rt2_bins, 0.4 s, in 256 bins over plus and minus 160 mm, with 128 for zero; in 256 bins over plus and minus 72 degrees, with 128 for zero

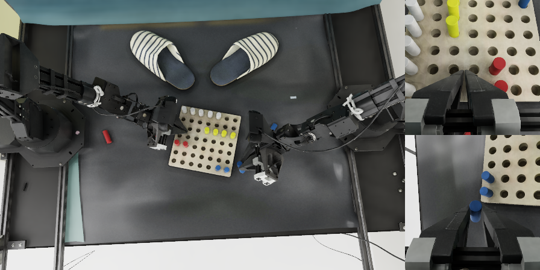R -132 -86 100, -24 66 -71, 90 -13 -42, 12. L -15 72 29, -18 -72 -67, -97 24 1, 0. Camera -219 23 875, 22 -1 -98, -5 -100 0

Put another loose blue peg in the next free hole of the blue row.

0 128 128 129 128 129 128 255 128 128 128 128 128 128 255
